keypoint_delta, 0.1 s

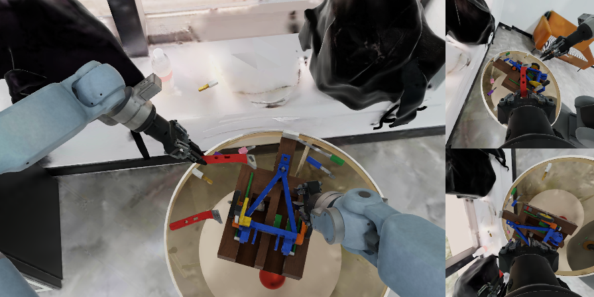R 163 969 305, -21 88 42, 8 44 -89, 24. L -46 968 396, 67 71 -23, 12 -41 -91, 19. Camera 1232, 0 92 40, 100 0 0

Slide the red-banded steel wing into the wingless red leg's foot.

R509510518514512485498501490 L499500500497508518501492484
